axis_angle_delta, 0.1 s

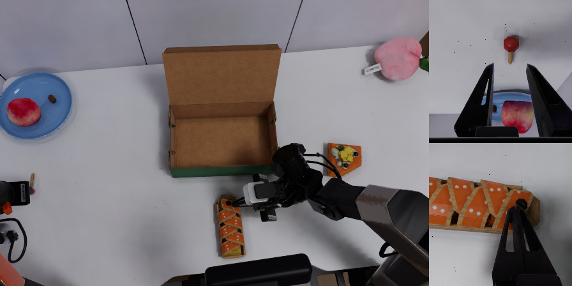R 212 -17 50, -3 83 -56, 100 5 2, 0. L 303 481 54, 33 -2 -94, 5 100 0, 32. Camera 74 50 870, 34 -4 -94, -11 -99 0

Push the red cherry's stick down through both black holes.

right position: -0.2 -0.1 -0.4; rotation: -0.70 0.72 -0.01 1.5
left position: 0.0 0.2 -0.6; rotation: 0.19 -0.36 0.92 0.9; gripper: 3.3
